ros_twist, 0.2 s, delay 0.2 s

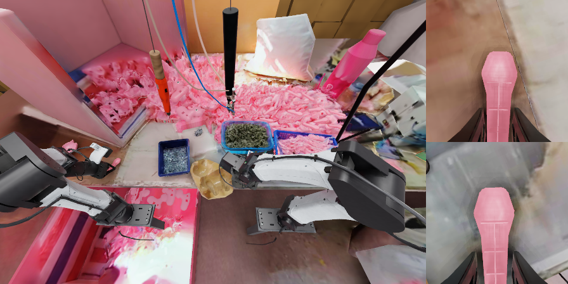R 161 -175 16, 29 -15 -94, -42 -91 1, 31. L 199 464 18, 45 -13 -88, -29 -96 -1, 26. Camera -85 -48 663, 56 3 -82, 3 -100 -2

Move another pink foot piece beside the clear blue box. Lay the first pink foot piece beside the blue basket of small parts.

right_twist: {linear: {x: -0.003, y: 0.001, z: -0.004}, angular: {x: 0.00, y: 0.02, z: 0.01}}
right_gripper: {position: 0.013}
left_twist: {linear: {x: 0.000, y: 0.000, z: 0.002}, angular: {x: -0.02, y: 0.00, z: 0.00}}
left_gripper: {position: 0.012}
